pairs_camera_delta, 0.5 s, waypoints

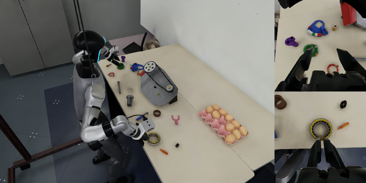R 51 234 955, 55 42 73, 41 62 -67, 7. L -134 -214 1394, 71 45 54, 15 66 -74, 66. Camera 863, 0 -74 -67

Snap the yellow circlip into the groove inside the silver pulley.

R: position x=+2 y=+3 z=+5 rotation rx=-0.6 ry=-0.3 rz=+0.5 grip=-7 | L: position x=+0 y=+0 z=+0 grip=-1
